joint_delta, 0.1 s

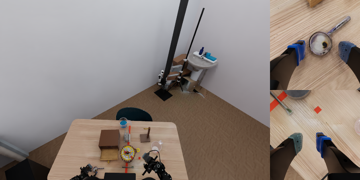R joints -24 64 -6 118 40 14 -33, 194 -158 145, 35 35 -87, 73 -69 2, 24. L joints -3 -61 68 60 -46 -13 -35, 161 273 25, 58 -40 -71, -57 -82 -1, 55. Camera -54 -70 1204, 71 1 -71, 2 -100 1

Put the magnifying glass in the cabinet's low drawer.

R500500500500500500500501 L487524500475511498500501
